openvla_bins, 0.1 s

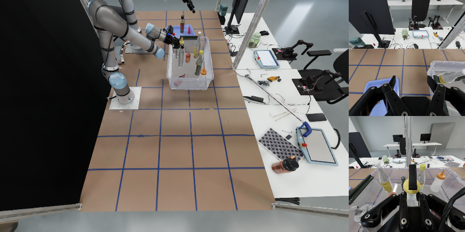R 68 -603 1196, 89 22 41, 1 87 -49, 27. L 190 -1015 1330, 65 37 66, 1 87 -49, 88. Camera 995, -1 -49 -87

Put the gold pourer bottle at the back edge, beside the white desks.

133 135 106 128 128 128 0 128 128 128 128 128 128 255
